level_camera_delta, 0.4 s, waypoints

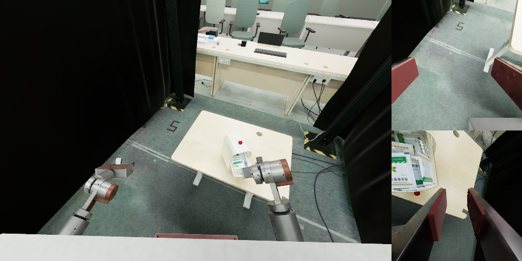R 334 697 399, 44 74 50, 88 -48 -7, 23. L -410 818 488, 1 69 72, 100 -1 -1, 84. Base. Camera 978, 0 73 68, 100 0 0

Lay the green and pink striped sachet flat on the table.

R500500500500500500499 L500500500500500500500 B509500510
